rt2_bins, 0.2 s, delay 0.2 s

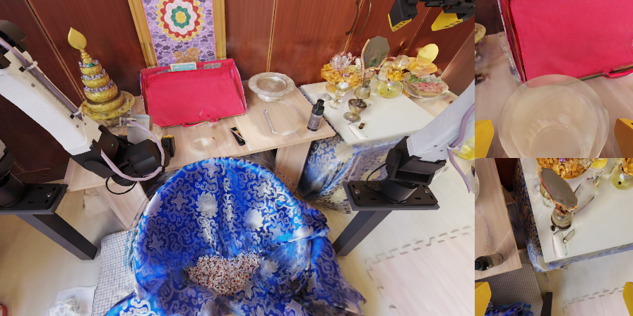R 281 -507 306, 47 1 -88, 2 -100 0, 94. L 186 168 32, 96 -6 -27, -7 -100 -2, 88. Camera -315 -68 500, 67 -2 -75, -2 -100 1

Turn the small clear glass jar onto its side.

0 128 128 128 128 128 128 0 128 129 127 130 128 128 121
